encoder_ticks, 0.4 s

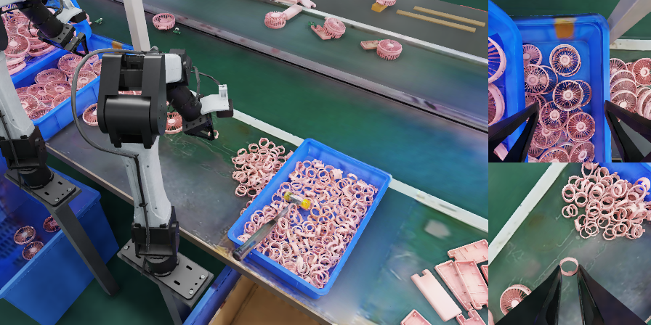R joints 30 100 69 -50 24 78, 331 -95 89, 33 -28 -90, -75 -65 -7, 25. L joints 38 102 86 -54 14 33, 346 429 151, 40 1 -92, 4 -100 1, 97. Camera -215 -559 775, 55 36 -75, 55 -84 0
2395,3191,2835,1481,2323,2941,25,2478,3213,3025,1433,2207,2423,97

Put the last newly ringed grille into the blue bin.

2419,3228,2889,1509,2252,2698,14,2478,3213,3025,1433,2207,2423,98
